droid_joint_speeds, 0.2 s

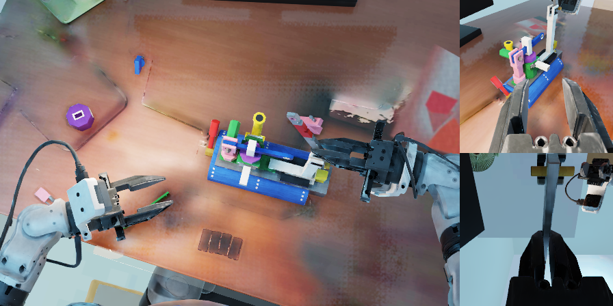R joints -73 -60 99 24 -82 31 -71, 304 -67 211, 0 99 -14, -100 1 1, 6. L joints 35 55 16 -30 -49 2 -48, 197 131 155, 55 -82 -15, -82 -56 5, 32. Camera 97 3 961, 22 6 -97, 26 -96 0

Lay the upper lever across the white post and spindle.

[-0.02, 0.02, 0.01, -0.04, -0.02, -0.01, 0.08, 1.00, 0.00, 0.00, 0.00, 0.00, 0.00, 0.00, 0.00, 0.61]
